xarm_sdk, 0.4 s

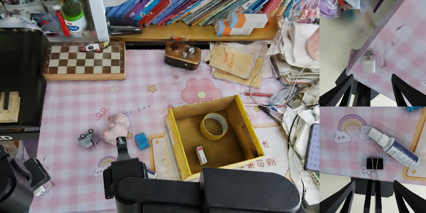R 407 40 84, 0 5 -100, 12 -99 -5, 63. L 424 291 66, 2 3 -100, 61 -79 -1, 60. Camera 319 10 772, 42 -10 -90, -7 -99 8
right.set_servo_cartesian([406.6, 39.6, 84.1, -177.4, 0.0, 6.8])
right.set_gripper_position(536)
left.set_servo_cartesian([423.6, 291.4, 65.7, -179.3, -2.2, 37.8])
left.set_gripper_position(512)

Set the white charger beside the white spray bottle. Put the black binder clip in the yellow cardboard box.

right.set_servo_cartesian([405.1, 38.9, 76.0, -177.8, 0.3, 6.8])
right.set_gripper_position(552)
left.set_servo_cartesian([425.4, 293.2, 62.1, -179.1, -2.0, 38.8])
left.set_gripper_position(515)
